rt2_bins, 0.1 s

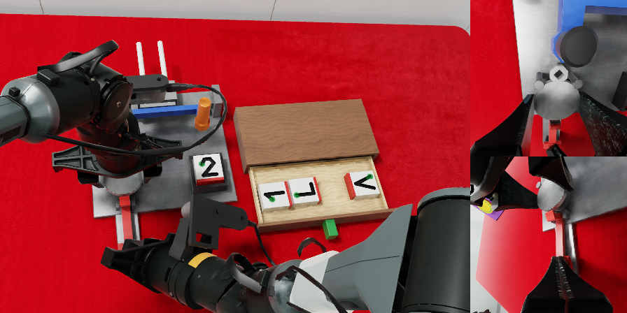R 220 34 34, 54 56 -63, 2 -76 -65, 0. L 326 45 39, 6 1 -100, 7 -100 0, 55. Camera 4 4 690, 46 -17 -87, -11 -99 13

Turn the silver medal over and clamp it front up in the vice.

0 128 128 128 128 128 128 255 127 128 129 127 135 128 149
